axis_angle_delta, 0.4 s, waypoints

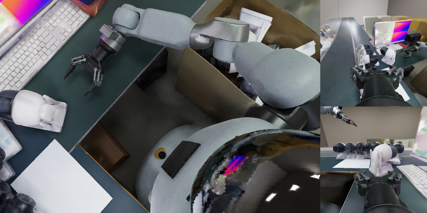R 497 33 88, 2 97 -23, 100 -2 0, 90. L 299 462 353, 76 -31 -57, -38 -93 0, 102. Camera 113 25 1047, 12 -14 -98, -76 -65 0

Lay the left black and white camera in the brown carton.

right position: 0.5 3.7 -0.7; rotation: -0.98 -0.19 0.11 0.1; gripper: 9.0
